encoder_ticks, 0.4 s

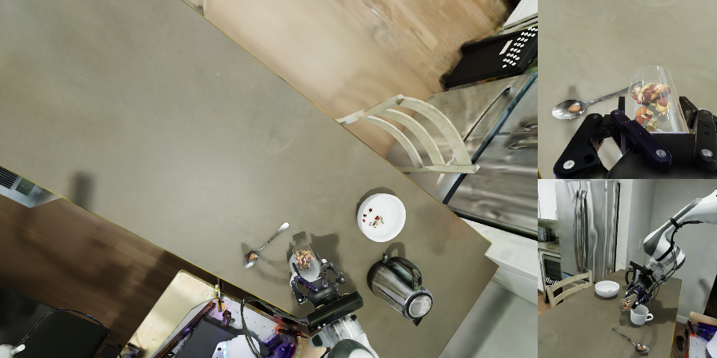R joints 11 -13 -8 -158 74 150 62, 435 81 127, 35 52 -78, 82 -57 -1, 69. Camera 576 465 771, -1 -24 -97, 57 -80 19
2169,1905,1955,249,2893,3755,2756,69

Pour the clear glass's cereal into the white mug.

2154,1902,1850,216,3041,3625,2521,29
